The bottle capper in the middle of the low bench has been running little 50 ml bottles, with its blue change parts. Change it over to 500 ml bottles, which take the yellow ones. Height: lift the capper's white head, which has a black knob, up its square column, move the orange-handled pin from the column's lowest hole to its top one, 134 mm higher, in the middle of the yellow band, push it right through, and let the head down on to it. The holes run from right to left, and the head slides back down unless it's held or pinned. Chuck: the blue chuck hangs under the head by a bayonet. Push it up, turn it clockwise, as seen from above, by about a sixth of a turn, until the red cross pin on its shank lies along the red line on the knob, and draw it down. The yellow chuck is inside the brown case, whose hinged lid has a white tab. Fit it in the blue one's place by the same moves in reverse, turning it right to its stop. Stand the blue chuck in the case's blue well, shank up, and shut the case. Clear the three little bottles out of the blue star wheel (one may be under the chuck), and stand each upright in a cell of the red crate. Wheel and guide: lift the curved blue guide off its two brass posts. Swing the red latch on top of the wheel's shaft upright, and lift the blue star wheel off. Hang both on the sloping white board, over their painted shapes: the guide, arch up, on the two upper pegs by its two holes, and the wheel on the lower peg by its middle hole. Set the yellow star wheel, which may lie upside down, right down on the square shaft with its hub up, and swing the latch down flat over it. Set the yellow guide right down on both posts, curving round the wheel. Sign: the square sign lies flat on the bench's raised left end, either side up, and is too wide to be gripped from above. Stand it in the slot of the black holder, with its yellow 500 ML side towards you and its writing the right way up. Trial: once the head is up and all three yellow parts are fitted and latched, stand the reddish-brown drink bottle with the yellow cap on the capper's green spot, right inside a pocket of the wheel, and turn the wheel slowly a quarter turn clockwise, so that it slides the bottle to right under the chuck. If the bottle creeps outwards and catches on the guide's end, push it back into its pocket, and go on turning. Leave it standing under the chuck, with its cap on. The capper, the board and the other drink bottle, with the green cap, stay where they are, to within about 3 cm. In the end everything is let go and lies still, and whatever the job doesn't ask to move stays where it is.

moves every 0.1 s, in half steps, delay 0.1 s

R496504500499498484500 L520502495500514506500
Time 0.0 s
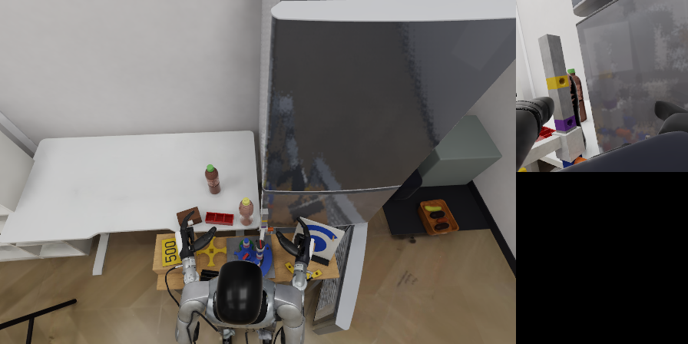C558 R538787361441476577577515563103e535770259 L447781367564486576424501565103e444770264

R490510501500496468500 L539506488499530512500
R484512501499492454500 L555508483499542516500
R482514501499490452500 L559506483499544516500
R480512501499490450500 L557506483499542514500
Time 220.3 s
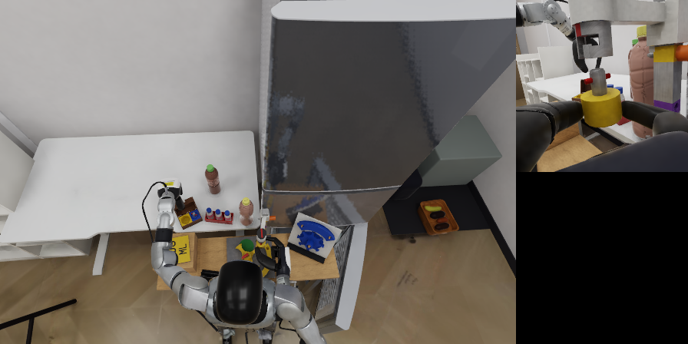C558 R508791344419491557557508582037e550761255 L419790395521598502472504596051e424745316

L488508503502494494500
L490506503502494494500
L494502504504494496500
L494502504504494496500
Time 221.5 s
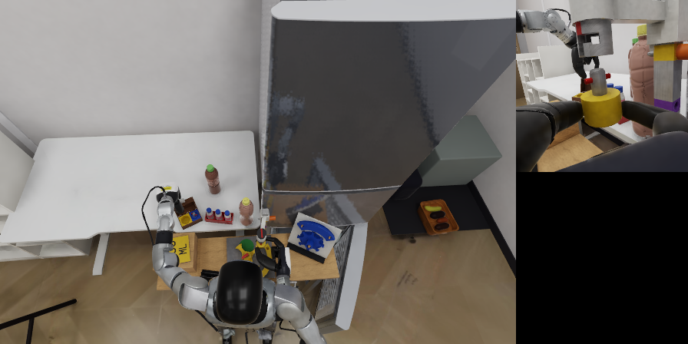C558 R508791344419491557557508582037e550761255 L417796394524597502467506594051e424748315

L498488506
L496490506
L496492504
L498496500
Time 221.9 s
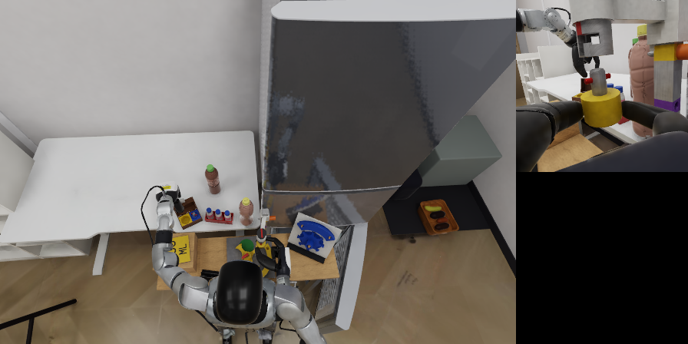C558 R508791344419491557557508582037e550761255 L417795395525597503467505594051e424747315

hold
hold
hold
hold
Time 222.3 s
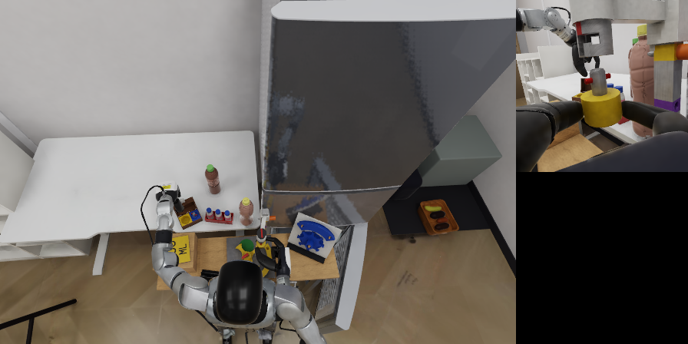C558 R508791344419491557557508582037e551761255 L417794395525597504467505594052e424747315

hold
R500498500500494500490
R500496502500486500490
R500496504500484502490
R504494506500486502490
R504496504500492502490
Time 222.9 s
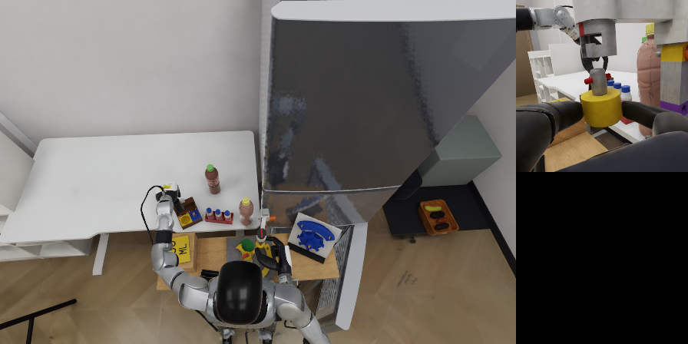C558 R507791343414492550550507586037e553760256 L417794395525597504467505594052e424747315

R504496504
R504496504
R504498504
R504490506
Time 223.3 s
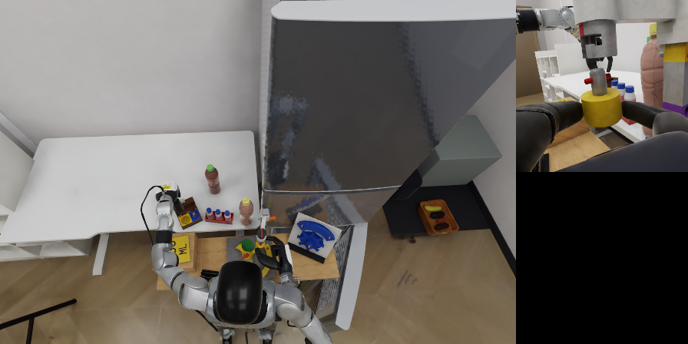C558 R507791343412492547547508588037e555759257 L417794395525597504467505594052e424747315

R504486504
R502482504
R502482504
R502482504
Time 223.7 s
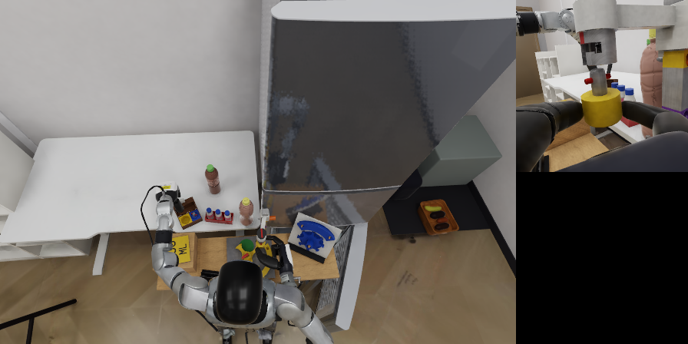C558 R508789343412491547547508588037e555759257 L417794395525597504467505594052e424747315

R502484504
R502482504
R502480504
R500480502
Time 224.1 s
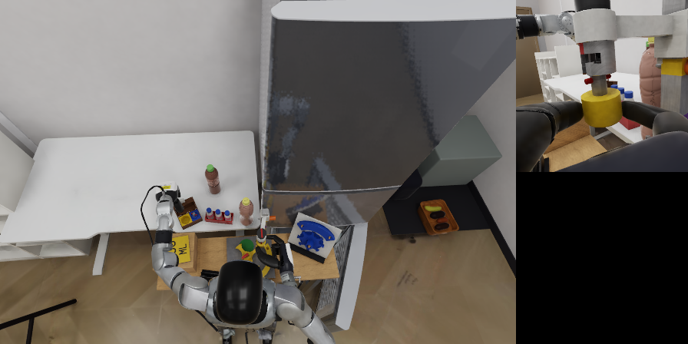C558 R508787343412492548547508588037e556758256 L417794395525597504467505594052e424747315

R500476502
R500474504
R500476504
R500476504
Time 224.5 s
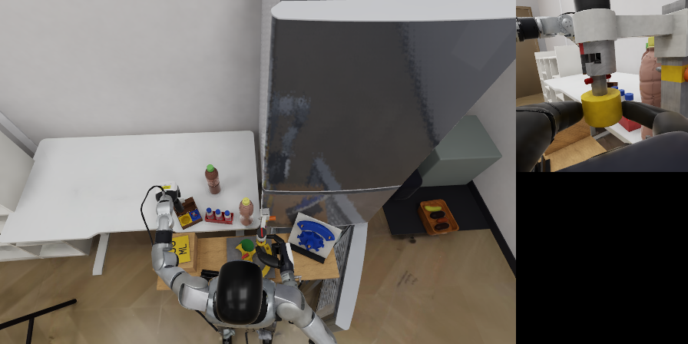C558 R508785343413492548547508588037e557756256 L417794395525597504467505594052e424747315

R500474502
R500474502
R500480502
R500484504
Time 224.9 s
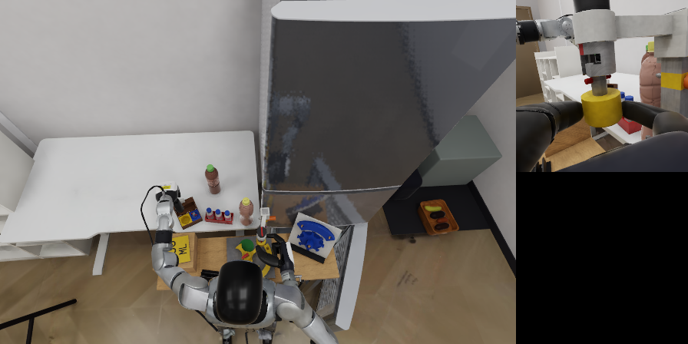C558 R508783343413493548547509588037e558755256 L417794395525597504467505594052e424747315

R500484504
R500486504
R500486504
R500486504
R500486502
R500486502
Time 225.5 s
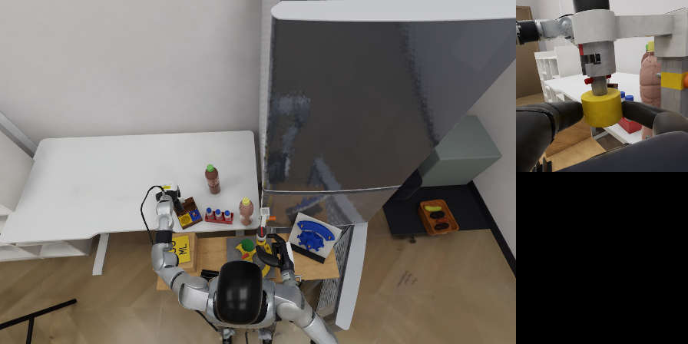C558 R508783343413493548547509588037e558755256 L417794395525597504467505594052e424747315

R500490502
hold
hold
hold
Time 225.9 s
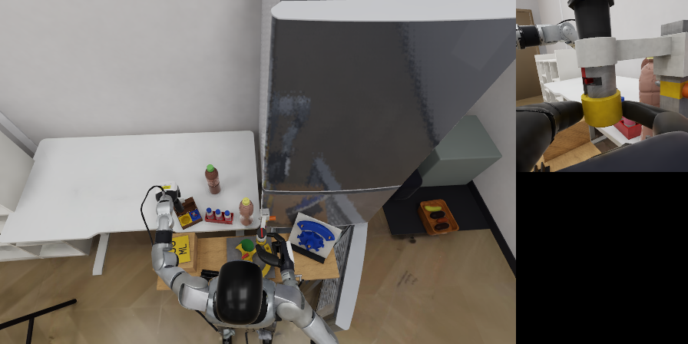C558 R508781344413491548547508588037e559755256 L417794395525597504467505594052e424747315

R500502500498484500490
R500502500498470500490
R504502502500460498490
R506502504500458500490
R506502504500458500490
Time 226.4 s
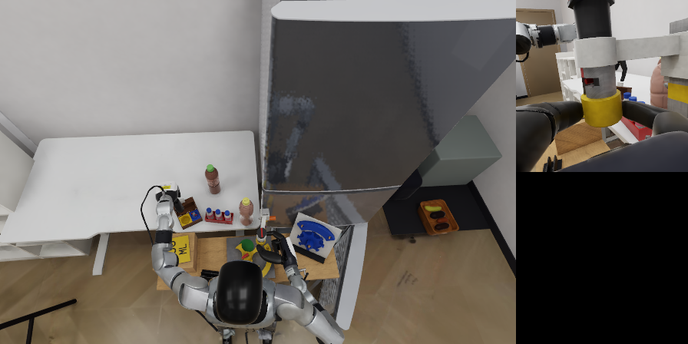C558 R507781344406491532532508595037e563753261 L417794395525597504467505594052e424747315

R506500502498458500490
R504496502500458500490
R506494502500456500490
R506496504500456502490
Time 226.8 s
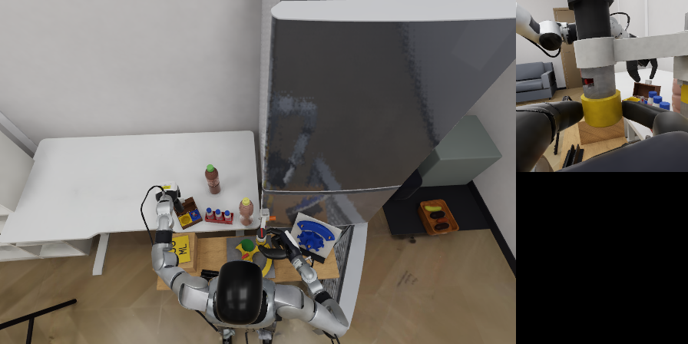C558 R507781343401492507506508599037e567752269 L417794395525597504467505594052e424747315

R506494504500456502490
R506496504500458502490
R506494506498460502490
R506494506498462502490
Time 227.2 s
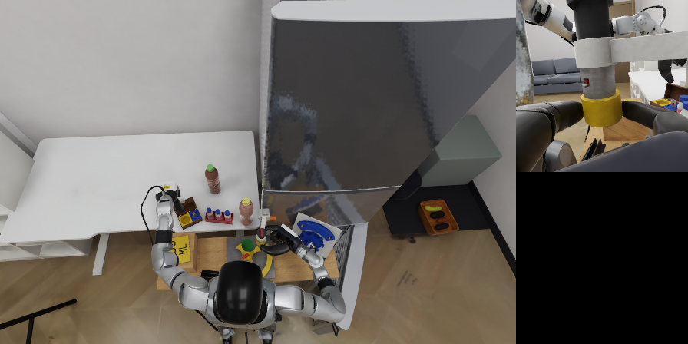C558 R507781343402492479479508597037e567755280 L417794395525597504467505594052e424747315

R506494506498462502490
R506494506496470504490
R506494504496476504490
R506492506498482504490
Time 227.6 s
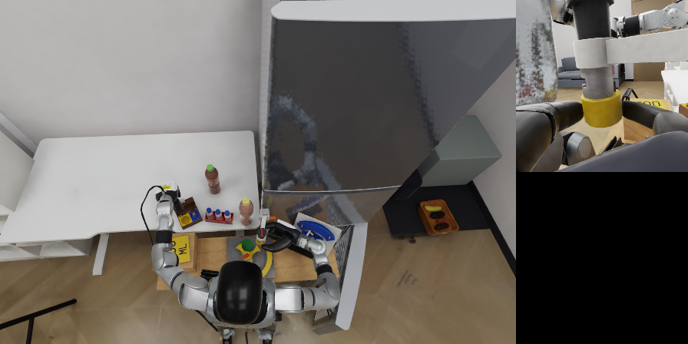C558 R507781342409492458458508590037e565757291 L417794395525597504467505594052e424747315

R506490506500482504490
R506490506500490504490
R504490506498496504490
R502490504
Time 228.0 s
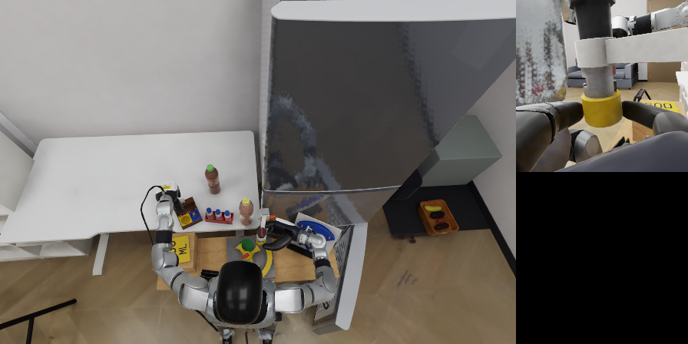C558 R508781343413492451450508586037e563758296 L417794395525597504467505594052e424747315

R502490504
R502490504
R502490504
R502490504
R502490504
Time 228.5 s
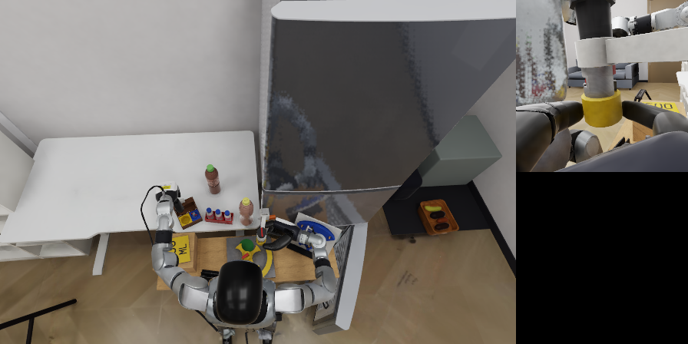C558 R508781343414491451450508586037e562758296 L417794395525597504467505594052e424747315

R502492504
R500494504
R500494504
R500496504
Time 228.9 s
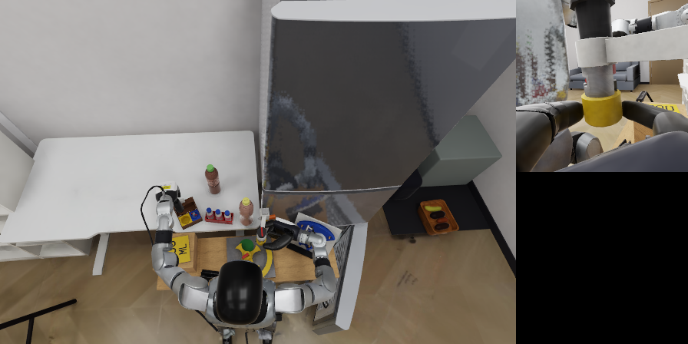C558 R508780343414490450449509586037e562758296 L417794395525597504467505594052e424747315

R500496504
R500498504
R500498504
R500498504
R500498504
R500498502502508500490
R500500502502516500490
R500498504502516500490
R500496504502508500490
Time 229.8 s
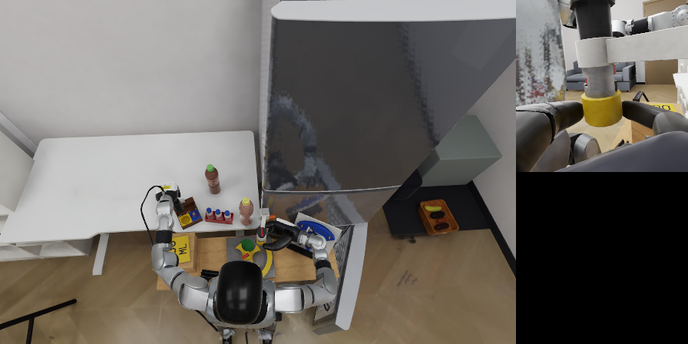C558 R508780342412490454453509588037e563758294 L417794395525597504467505594052e424747315

R502504504
R504512504
R504516504502504500490
R504520504
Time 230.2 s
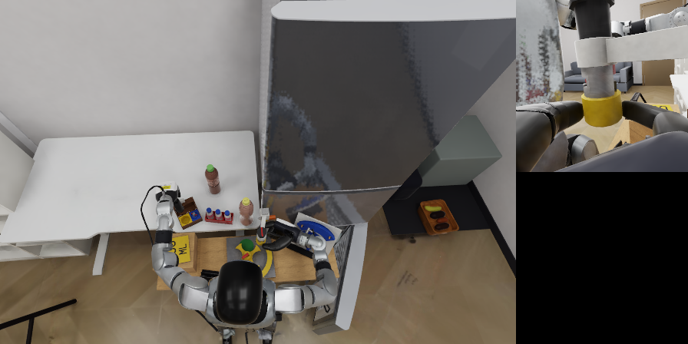C558 R508780343412489454454508588037e563758294 L417794395525597504467505594052e424747315

R504522504502506498490
R504524502
R504516502
R504514502
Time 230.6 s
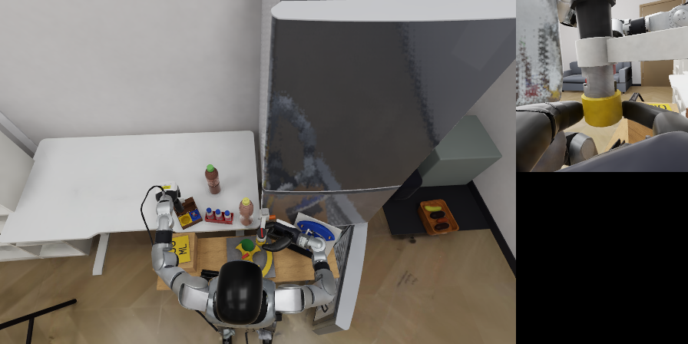C558 R507782343411489455454507589037e562759294 L417794395525597504467505594052e424747315

R504512502
R504512502
R504512502
R504510502
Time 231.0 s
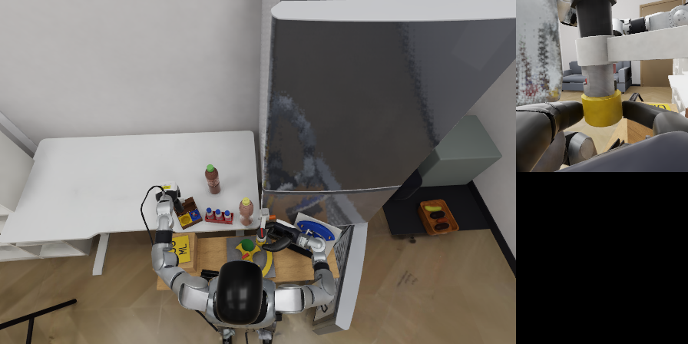C558 R507783343411489455454507589037e562760294 L417794395525597504467505594052e424747315

R504508502
R502508500
R502508498
R502508498
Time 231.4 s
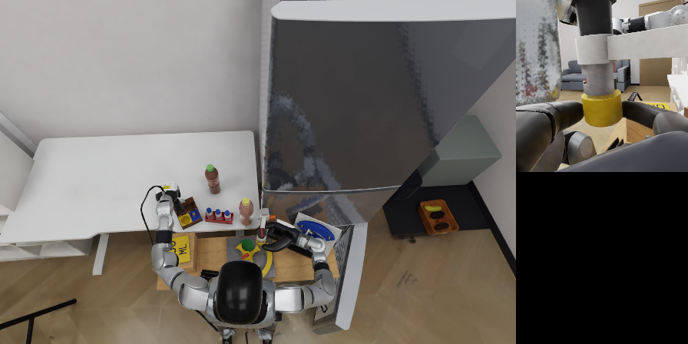C558 R508783343411490456455506589037e562760294 L417794395525597504467505594052e424747315

R502506498
R502506500
R502506500498500498522 L502508498
R502506498498500498522 L502516494
R502506500498500498518 L504520494
R502496504500502502506 L510518495
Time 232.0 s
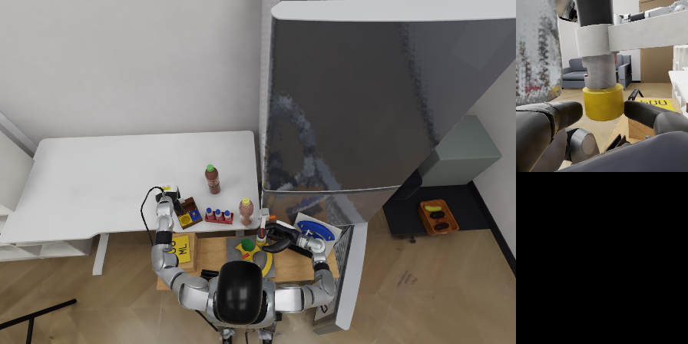C558 R508785342411491455455508589043e562760294 L416796394525597503466506594052e424748314

R500490506502502502505 L510510499
R500490504502500502505 L508504502
R510492507502514502500 L514498491
R521498509502530502500 L519496477502500500500
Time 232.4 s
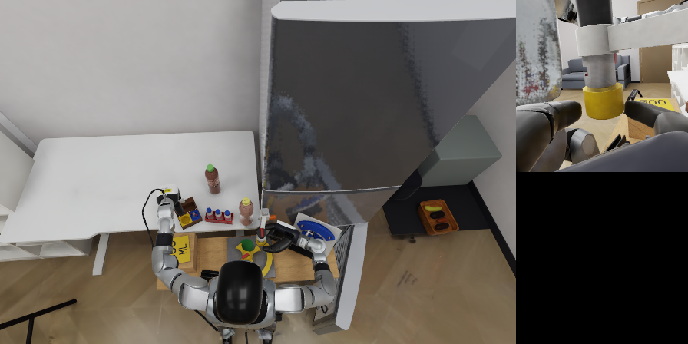C558 R508785342410491457456509589044e562760292 L417798393524597503466505594052e423749313

R543504516504540502500 L526492467
R559504521506540500500 L526486467
R567506514513532489500 L528488464
R570510504519526477500 L526488465
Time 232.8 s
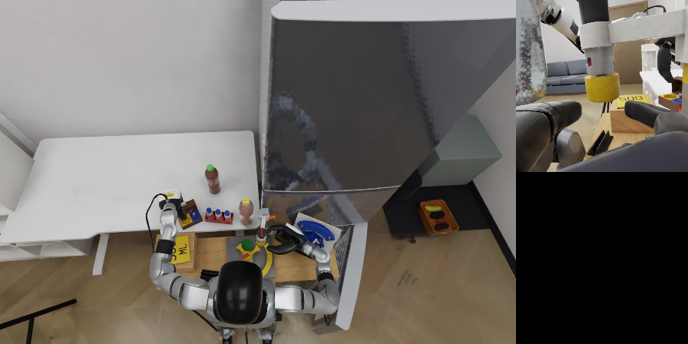C558 R515787344403491477476509597044e564759285 L421798387524597504467505594052e421752307

R564514491522518469500 L524490465
R555516483524512465500 L522492465
R551514481526510463500 L520496465
R549512481526508463500 L518500465
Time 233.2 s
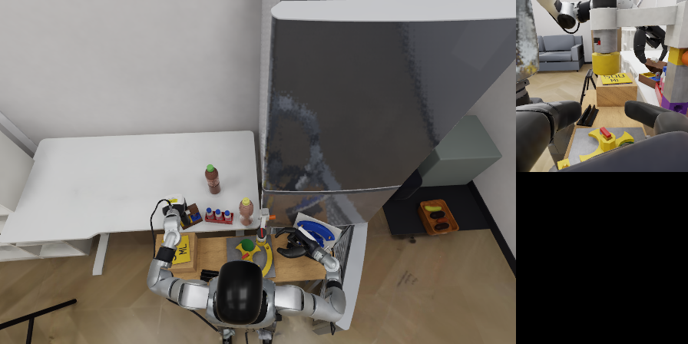C558 R527790343401509489489501599045e567755279 L426798380526597502468506594052e420754302

R551514479526508463500 L516504469
R551514479526508463500 L514508471
R535510488519506473500 L509506483
R533508488515506475500 L507510488
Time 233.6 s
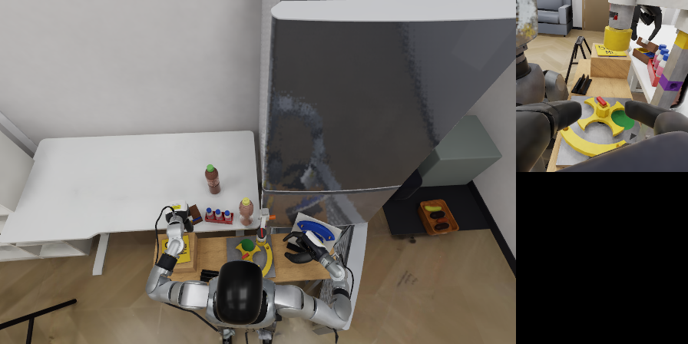C558 R536793340405530496493490599045e568752274 L429799374526597503467506594053e419756297

R533510488513506477500 L505514490
R535512484515506475500 L503518488
R524506491511504483500 L500510494
R522506493507504486500 L500508496
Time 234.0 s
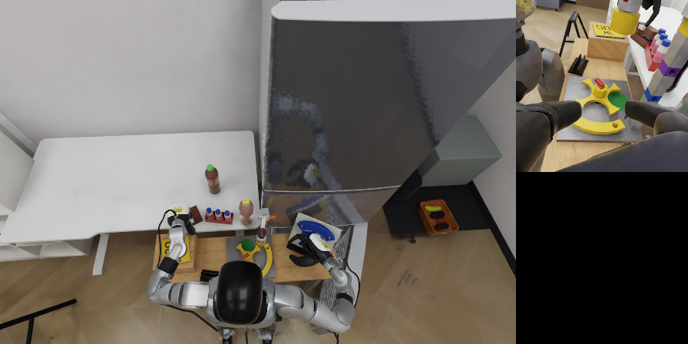C558 R542794339409542503495482598045e568750271 L431801372526596503467506594053e420757295

R520508493505504488500 L500508496
R522508491507504488500 L500512494
R522508491507504488500 L498512496
R521508489507504488500 L498510496
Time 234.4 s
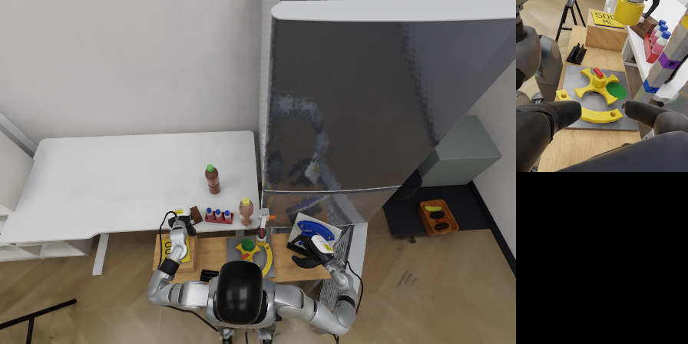C558 R545795338412548506495478598045e568750269 L432803371526596503467506594053e420758294

R521510489505504488500 L498510496
R518508491503504490500 L498510494
R512506493502504494500 L498510494
R506504496 L498510494
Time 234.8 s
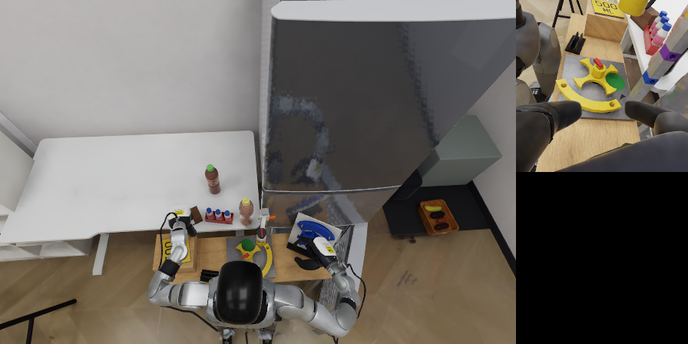C558 R547796337415553509496475597045e568750268 L432803371526597504467504594053e420758293

R504502496 L498510494
R504502496 L498510494
R504504496 L498508494
R504502498 L498508494
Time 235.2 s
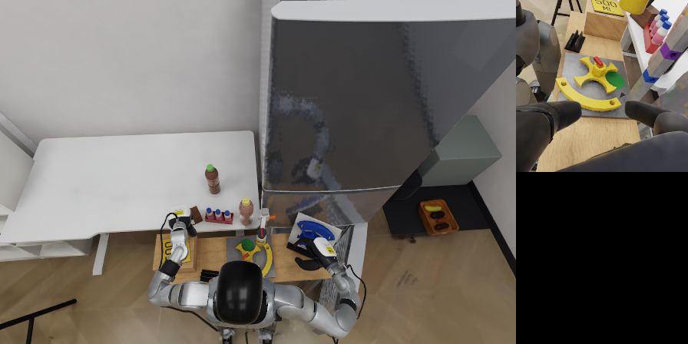C558 R548796337416553510496475597045e568749267 L432803371525597505467504594053e420758293

L498508494
L498508494
L492482492494500504500
L485458489492502506500
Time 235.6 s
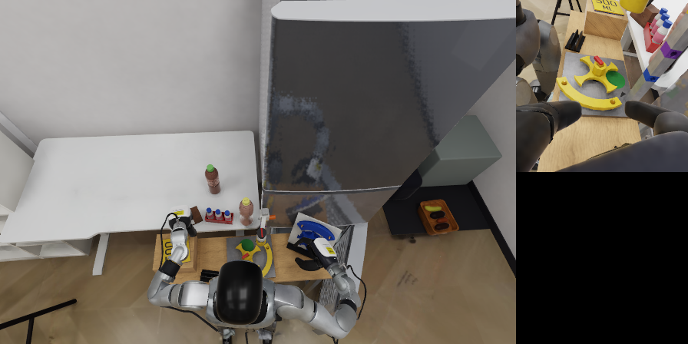C558 R548796337416553510496475597045e568749267 L432803371525597505467504594053e420758293

L463452480487510511500
L445448481487516511500
L455462488490514509500
L453480481488516505500
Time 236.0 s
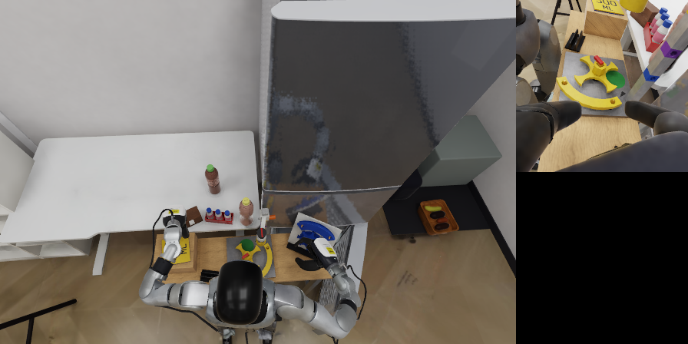C558 R548796337416553510496475597045e568749267 L424798366518598494472511595053e416751293

L444494473486518503500
L445494477488516503500
L457506486496518496493
L461522486498518494493
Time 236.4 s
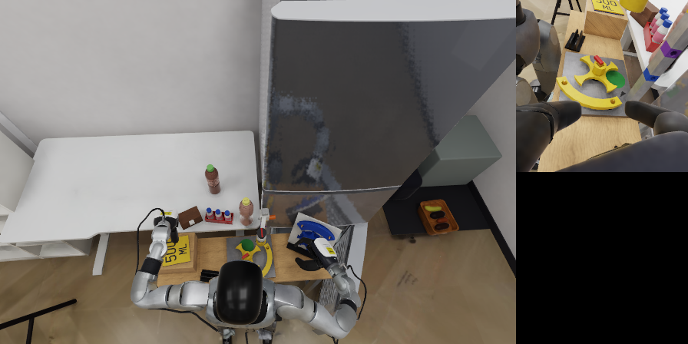C558 R548796337416553510496475597045e568749267 L416799360513597482482520596053e412745290

L459528484498516494500
L476510495502510496500
L488512505504504496500
L494516508506500498500
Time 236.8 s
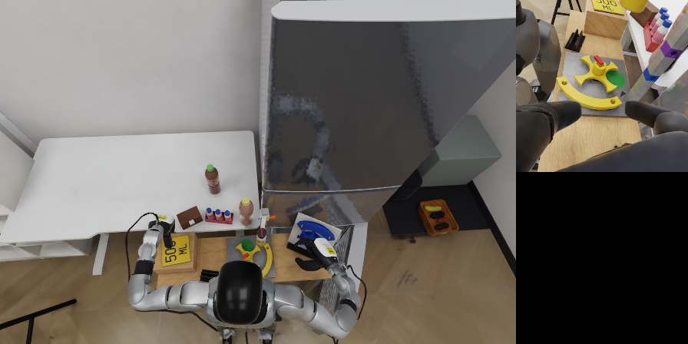C558 R548796337416553510496475597045e568749267 L411805356513597478491524597053e412743288

L494522508
L494518506
L494514506
L494510506504500498500
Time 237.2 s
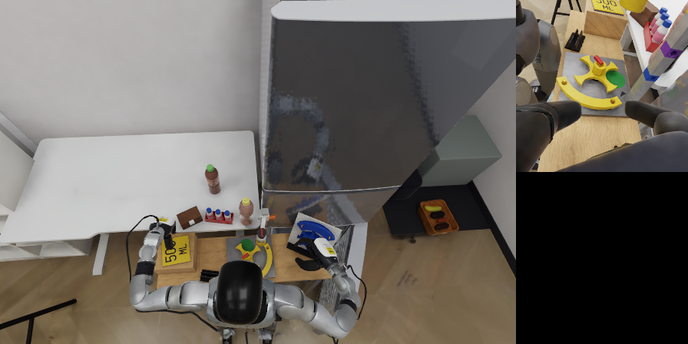C558 R548796337416553510496475597045e568749267 L411809356514597478491523597053e412745288

L496508508
L497508510
L497508510
L497504510
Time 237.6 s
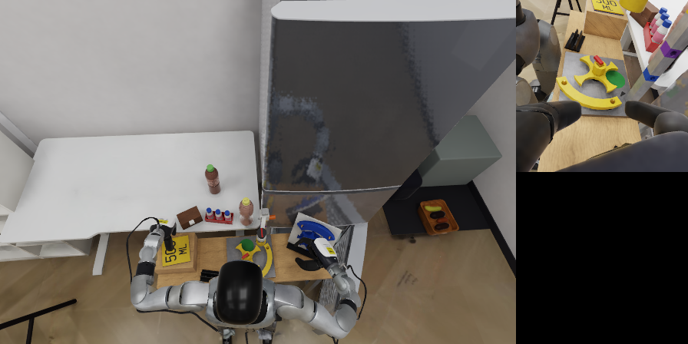C558 R548796337416553510496475597045e568749267 L410812356514597478492523597053e413746288

L496496508
L499492510
L499490512
L499490510
L499490510
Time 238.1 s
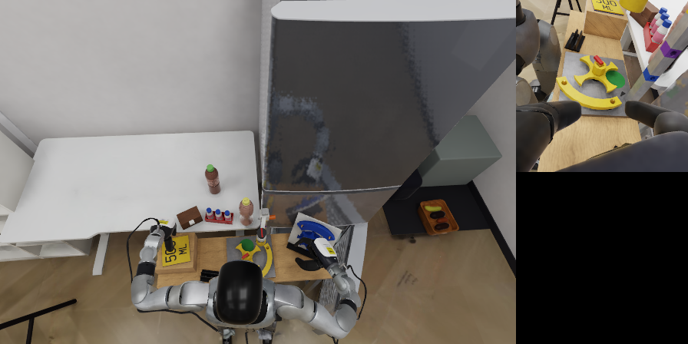C558 R548796337416553510496475597045e568749267 L410814356514597478492523597052e413747288

L499490510
L496492508
L496494506
L500496504
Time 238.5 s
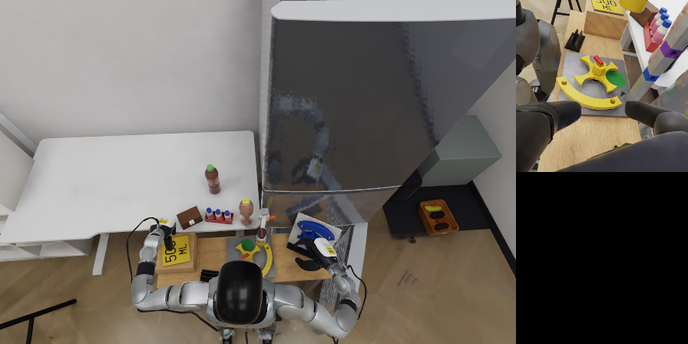C558 R548796337416553510496475597045e568749267 L410813357514597479492522597052e413747288

L500496502
hold
hold
hold
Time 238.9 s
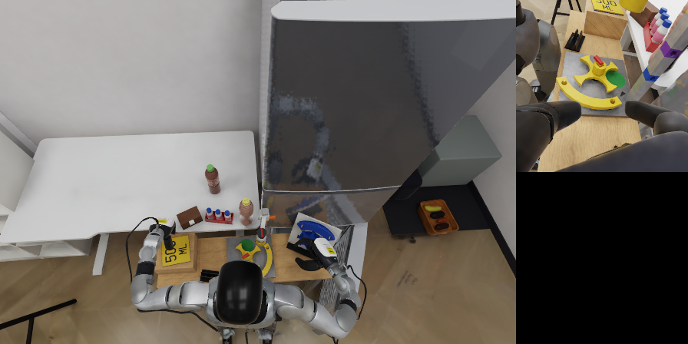C558 R548796337416553510496475597045e568749267 L409813357514597480491521597052e413747289

hold
L500508500
L500518500
L500526498
L500532492
L500532492
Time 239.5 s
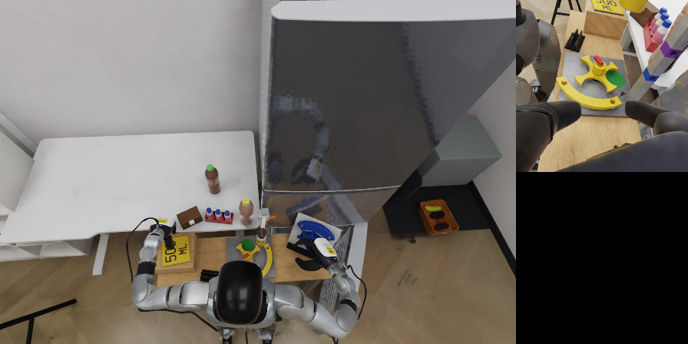C558 R548796337416553510496475597045e568749267 L410814358515597481491520598052e413747289

L500532494
L502524496
L502516494
L503512484
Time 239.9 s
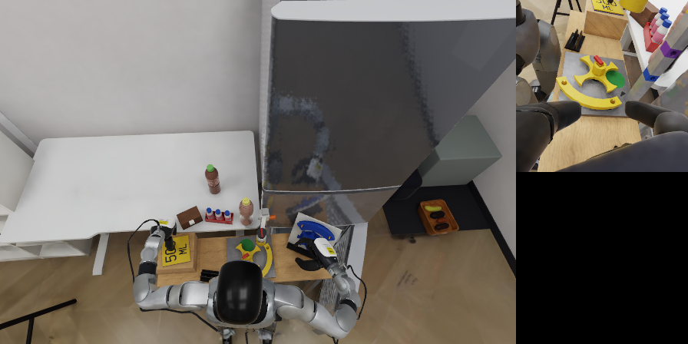C558 R548796337416553510496475597045e568749267 L410817358515597482491520598052e414749289

L507510476
L508510467
L508510462494502500500
L506510462494502500500
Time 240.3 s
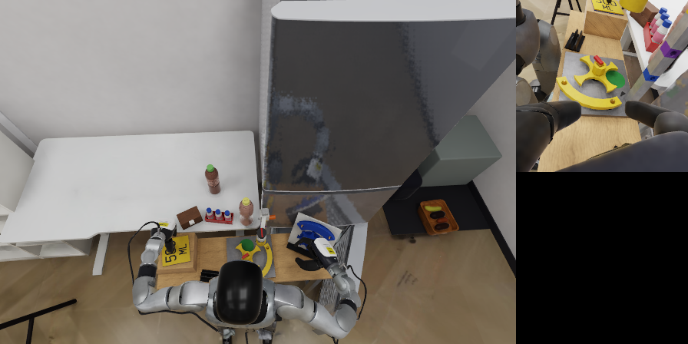C558 R548796337416553510496475597045e568749267 L410817356514597483491519598052e414748287

L508510460494500500500
L508510460494500500500
L508510460494500500500
L508510460494500498500
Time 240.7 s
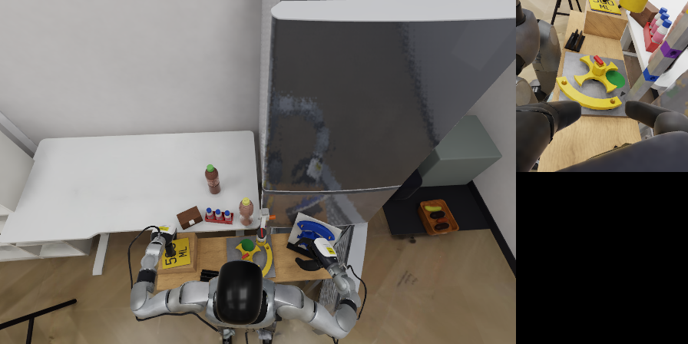C558 R548796337416553510496475597045e568749267 L411817351513598483492519598052e413747282

L508510460494500498500
L508510462494500498500
L508510466494500498500
L506512468494500498500
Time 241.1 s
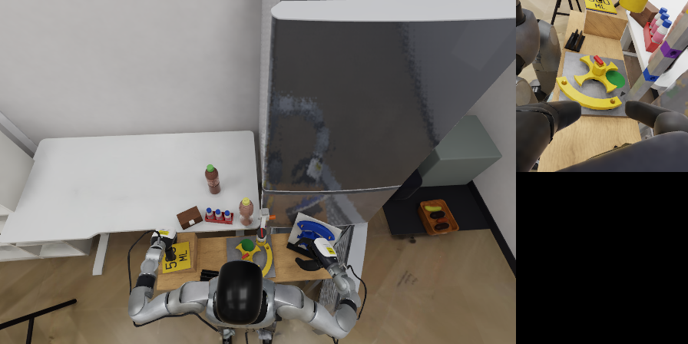C558 R548796337416553510496475597045e568749267 L412817347514597482492519598052e413746279

L506512468494500500500
L506512468494500500500
L506512468494500500500
L504510472494500500500
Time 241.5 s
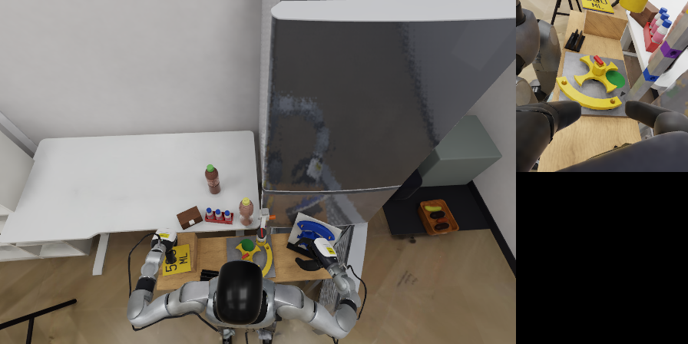C558 R548796337416553510496475597045e568749267 L412817344514597483492519598052e413745276

L503510478494500500500
L501510482494500500500
L499512484494500500500
L499512484494500500500
